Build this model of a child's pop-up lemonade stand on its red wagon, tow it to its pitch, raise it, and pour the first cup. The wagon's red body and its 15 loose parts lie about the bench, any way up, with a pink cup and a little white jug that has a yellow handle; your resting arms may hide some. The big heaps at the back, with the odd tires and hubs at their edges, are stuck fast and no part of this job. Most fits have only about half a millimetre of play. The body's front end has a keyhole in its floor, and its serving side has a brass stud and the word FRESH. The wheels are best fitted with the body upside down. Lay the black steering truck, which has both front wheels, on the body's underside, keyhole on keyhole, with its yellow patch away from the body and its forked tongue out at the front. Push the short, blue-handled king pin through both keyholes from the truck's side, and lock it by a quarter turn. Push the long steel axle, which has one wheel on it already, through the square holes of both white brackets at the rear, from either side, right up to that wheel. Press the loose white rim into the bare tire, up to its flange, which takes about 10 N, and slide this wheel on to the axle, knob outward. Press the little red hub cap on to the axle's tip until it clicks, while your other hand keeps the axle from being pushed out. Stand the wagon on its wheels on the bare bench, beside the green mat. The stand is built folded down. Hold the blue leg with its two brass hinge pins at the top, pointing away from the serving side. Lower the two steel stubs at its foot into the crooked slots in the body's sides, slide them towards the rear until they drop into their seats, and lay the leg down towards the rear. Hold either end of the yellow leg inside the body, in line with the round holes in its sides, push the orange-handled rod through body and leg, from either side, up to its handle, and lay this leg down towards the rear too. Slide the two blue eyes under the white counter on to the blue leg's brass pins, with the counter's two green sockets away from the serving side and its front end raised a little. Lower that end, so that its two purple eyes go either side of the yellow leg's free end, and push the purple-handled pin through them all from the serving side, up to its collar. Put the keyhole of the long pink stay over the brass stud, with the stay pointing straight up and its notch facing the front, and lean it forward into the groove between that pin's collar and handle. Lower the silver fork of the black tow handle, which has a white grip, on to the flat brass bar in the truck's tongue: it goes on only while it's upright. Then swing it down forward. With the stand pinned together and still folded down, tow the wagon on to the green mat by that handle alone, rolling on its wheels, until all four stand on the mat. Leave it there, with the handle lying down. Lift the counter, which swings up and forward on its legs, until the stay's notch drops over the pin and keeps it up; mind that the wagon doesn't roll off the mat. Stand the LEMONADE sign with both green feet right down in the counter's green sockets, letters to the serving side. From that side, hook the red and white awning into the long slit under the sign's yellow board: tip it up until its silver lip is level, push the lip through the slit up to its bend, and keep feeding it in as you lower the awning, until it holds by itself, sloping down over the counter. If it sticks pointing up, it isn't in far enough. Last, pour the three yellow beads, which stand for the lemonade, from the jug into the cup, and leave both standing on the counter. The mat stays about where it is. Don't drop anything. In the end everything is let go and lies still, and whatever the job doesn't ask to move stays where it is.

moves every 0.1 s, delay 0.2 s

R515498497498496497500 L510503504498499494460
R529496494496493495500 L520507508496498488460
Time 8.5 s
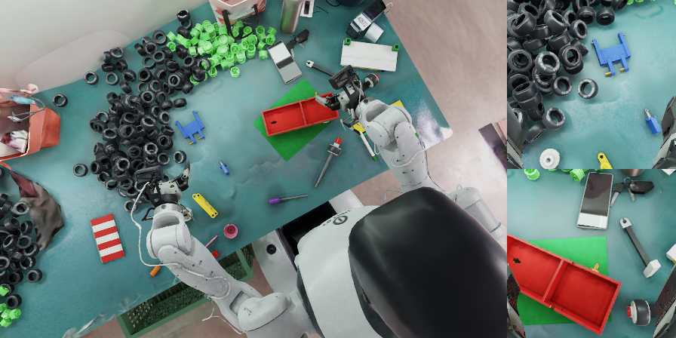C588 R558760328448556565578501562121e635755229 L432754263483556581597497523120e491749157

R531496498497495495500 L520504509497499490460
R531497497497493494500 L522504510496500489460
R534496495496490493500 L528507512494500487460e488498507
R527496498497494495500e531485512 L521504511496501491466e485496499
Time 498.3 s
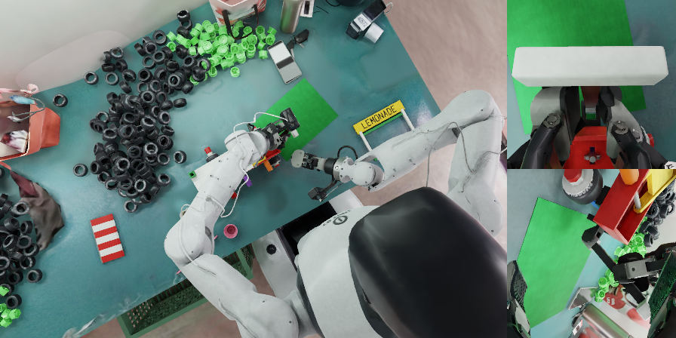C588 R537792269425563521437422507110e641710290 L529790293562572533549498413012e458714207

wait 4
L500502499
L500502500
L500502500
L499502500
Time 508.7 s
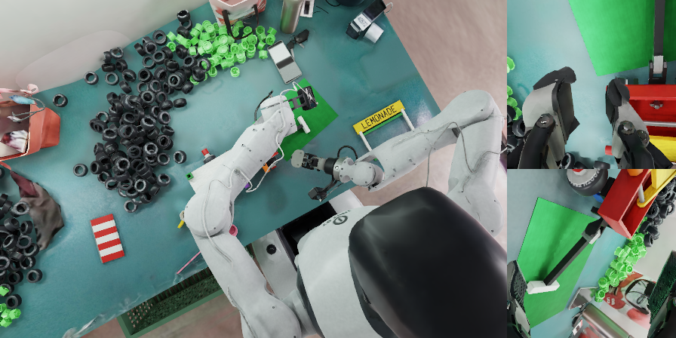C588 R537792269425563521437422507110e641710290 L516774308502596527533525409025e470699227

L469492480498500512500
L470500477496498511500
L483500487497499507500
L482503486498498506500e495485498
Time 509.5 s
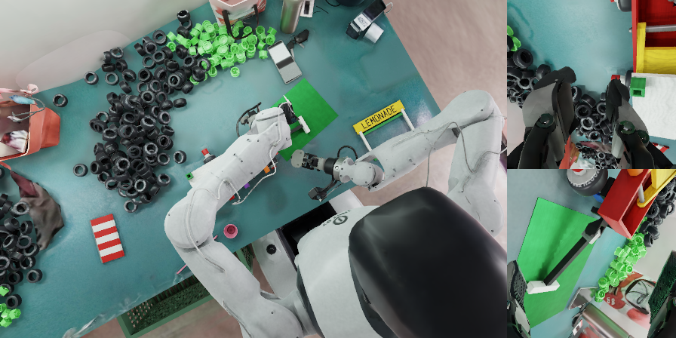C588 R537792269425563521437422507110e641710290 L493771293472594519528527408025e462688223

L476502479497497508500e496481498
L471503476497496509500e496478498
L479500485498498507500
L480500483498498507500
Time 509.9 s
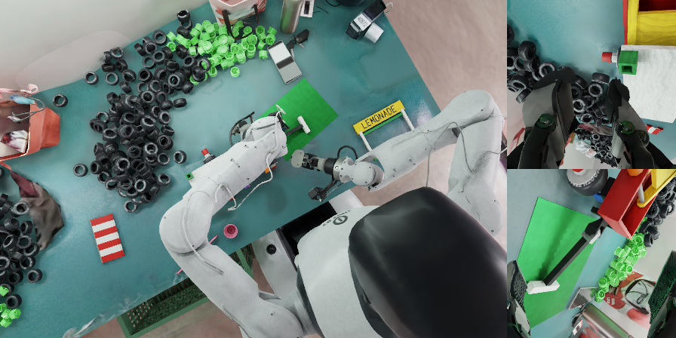C588 R537792269425563521437422507110e641710290 L484772285462591515529527408025e460684221

L476499478498497508500e497484497
L473500474497497509500e497481497
L480498484498499507500
L481498483498498506500
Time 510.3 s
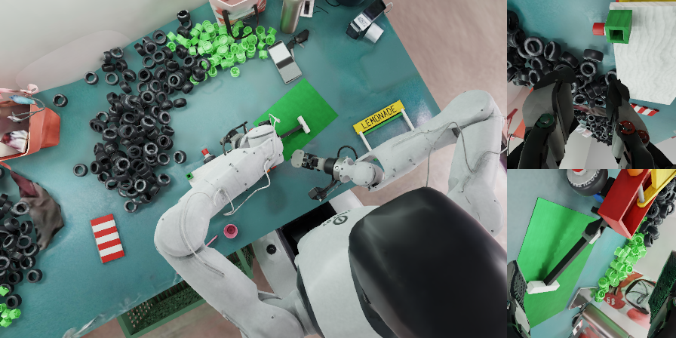C588 R537792269425563521437422507110e641710290 L475773277452587510530527409025e458679220

L477496478498497507500e498483496
L474496474497497508500e499480497
L481495483498498507500
L482495481498498506500
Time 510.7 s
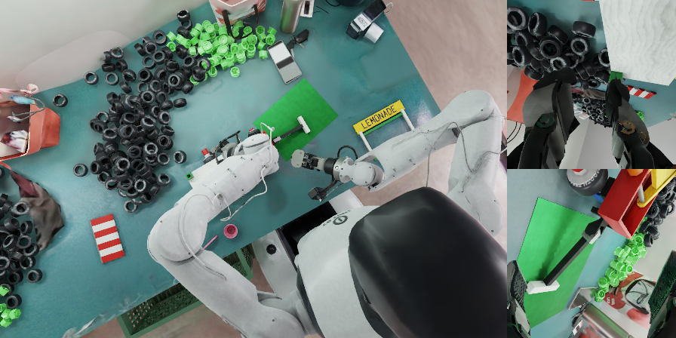C588 R537792269425563521437422507110e641710290 L466772269443582505531527409025e457674219

L479494476498497507500e500483496
L475493472498496508500e501479497
L483494482498499506500
L485494480498498504500
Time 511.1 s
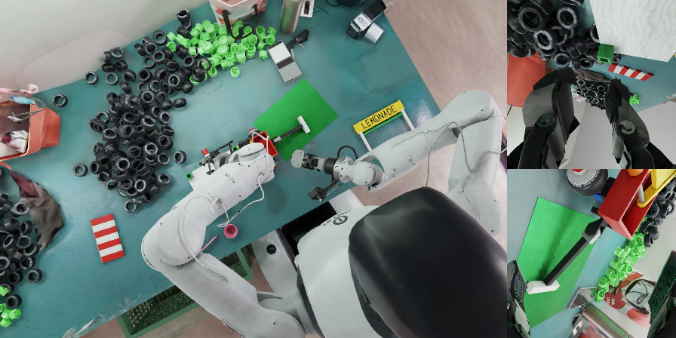C588 R537792269425563521437422507110e641710290 L458770260436576501532528410025e457669217

L481492474498497505500e501483496
L478491470497497507500e504479497
L485492481498498505500
L487494479498498504500
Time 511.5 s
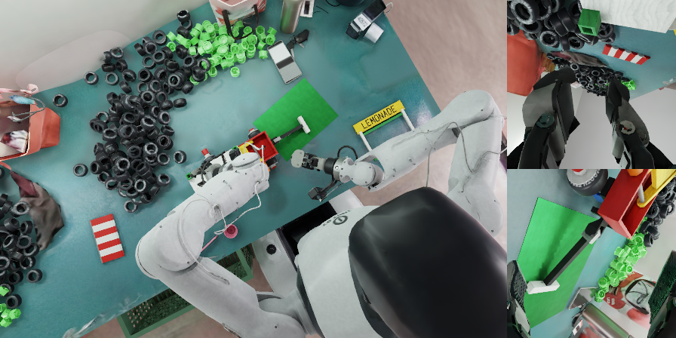C588 R537792269425563521437422507110e641710290 L451767250430571496534528410025e457663216

L484493473498497504500e503484496
L483492467497496504500e506480497
L487492479498498504500
L490495477499497502500
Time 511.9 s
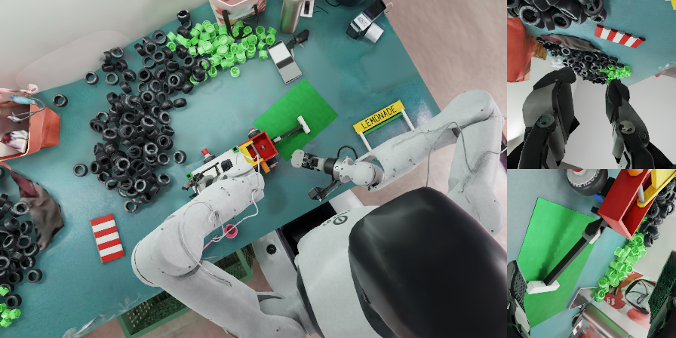C588 R537792269425563521437422507110e641710290 L446765241427568491536527411025e458659214

L490496470499496501500e503485494
L488496464497495500500e505481494
L491495477498497501500
L494499476499496498500
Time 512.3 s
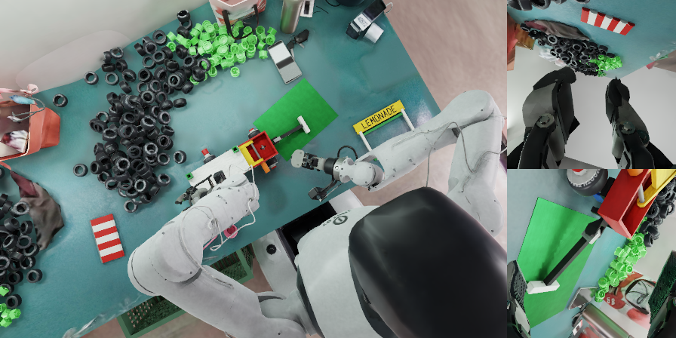C588 R537792269425563521437422507110e641710290 L441763228426566485541525412025e458653212

L496502469499495496500e499487488
L496502462499494495500e499485487
L496500475499497497500
L500504475501496494500
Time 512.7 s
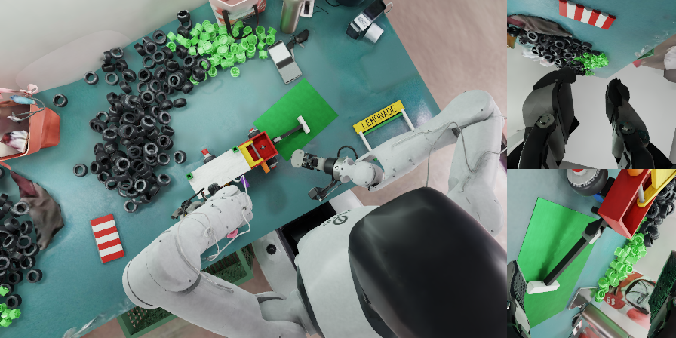C588 R537792269425563521437422507110e641710290 L439764217431569480547522415025e457649207

L505510470502495490500
L505510466501494489500
L508512470503494486500
L512515473506494483500
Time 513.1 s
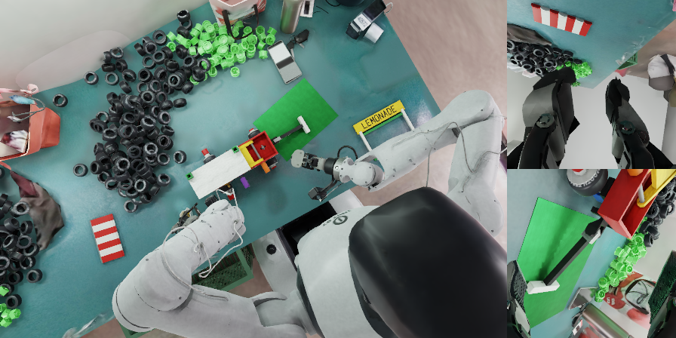C588 R537792269425563521437422507110e641710290 L440767206441577477555518418025e453646197

L514515474506494483500
L514515475506495483500
L514517483508497483500
L514519488508498483500
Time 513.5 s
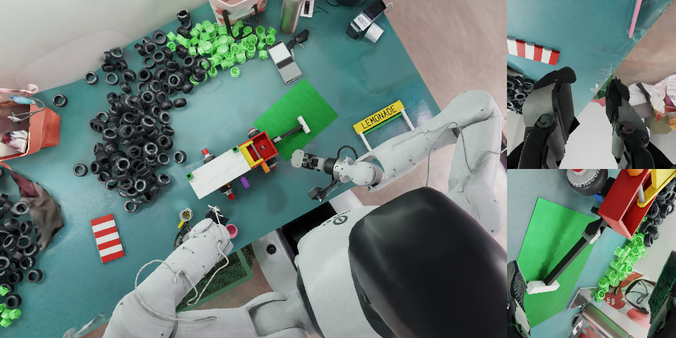C588 R537792269425563521437422507110e641710290 L445774196464591481564509423025e448645181

L513525489508498484500
L509528490508498486500
L506522491505499490500
L501519490502499494500
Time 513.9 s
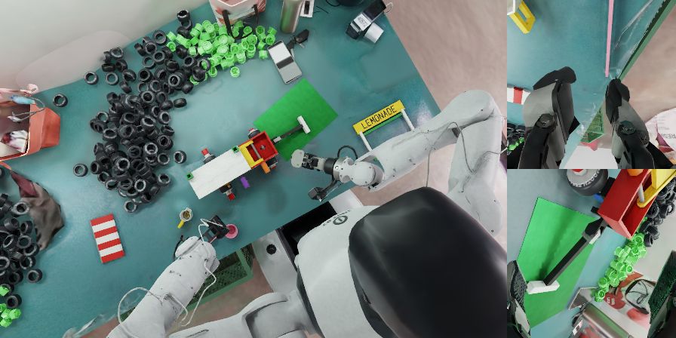C588 R537792269425563521437422507110e641710290 L451784193487599493566504425025e446647170

L499517490502499495500
L499515489502499496500
L498512490501500497500
L499510493501500497500
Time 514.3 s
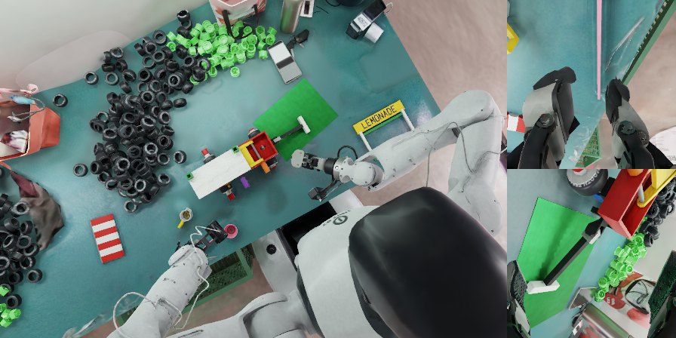C588 R537792269425563521437422507110e641710290 L451790189494600497567502425025e443652166

L499509494
L500508495500499498500
L500507496
L499506496501500498500
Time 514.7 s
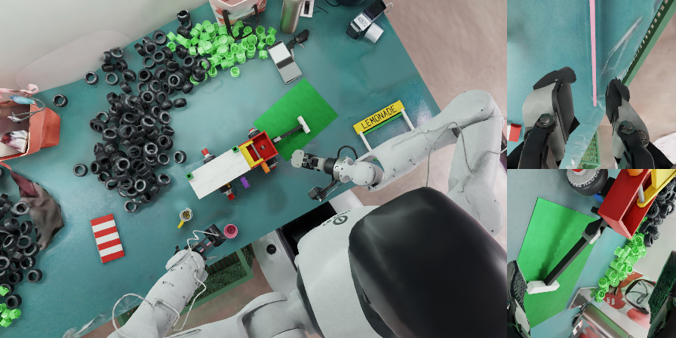C588 R537792269425563521437422507110e641710290 L451794187498600498567500426025e442655165

L500506496
L500504496
L501502499
hold
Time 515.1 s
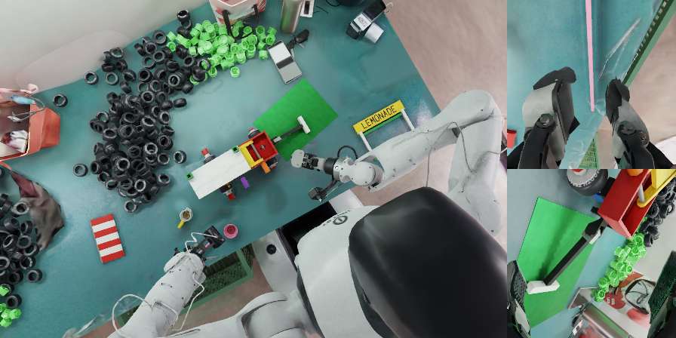C588 R537792269425563521437422507110e641710290 L450796185499600499567499426025e442656164

hold
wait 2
L499515501
L498526502
L500527500500498499500
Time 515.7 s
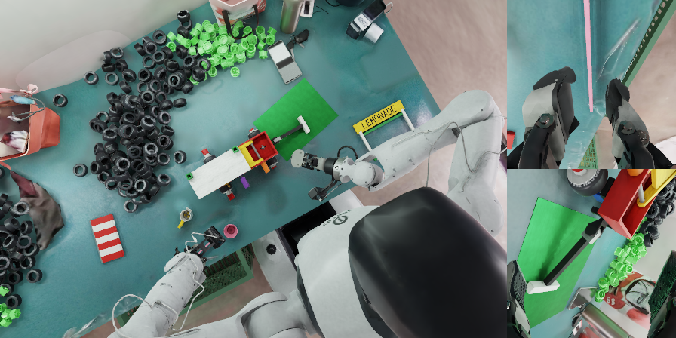C588 R537792269425563521437422507110e641710290 L450798186499600499566500425025e441660163

L501519500
L501515499
L500514499
L500513499
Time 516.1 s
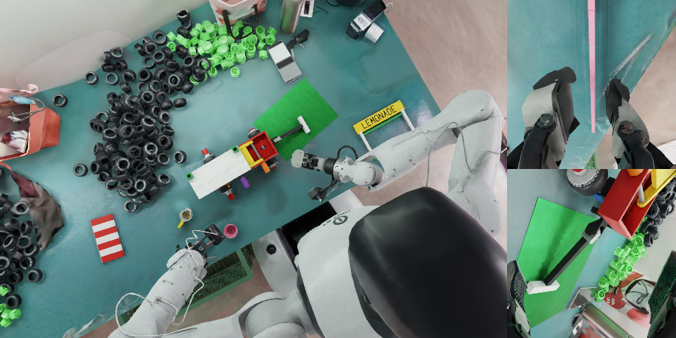C588 R537792269425563521437422507110e641710290 L450807187500600499568500426025e439669161

L500511499
L501509500
L501507500
L501507500
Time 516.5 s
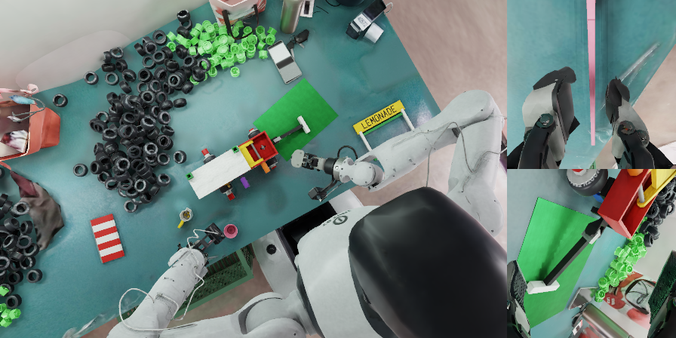C588 R537792269425563521437422507110e641710290 L450812186500600499568499426025e438673162

L500507500
L500507500
L500504500500500500475
L501501500500500500475
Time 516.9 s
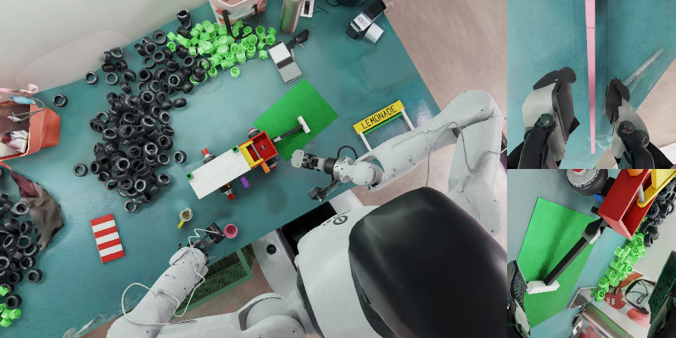C588 R537792269425563521437422507110e641710290 L450814186500600499568499426025e438675164

L501500500500500500487
hold
hold
hold
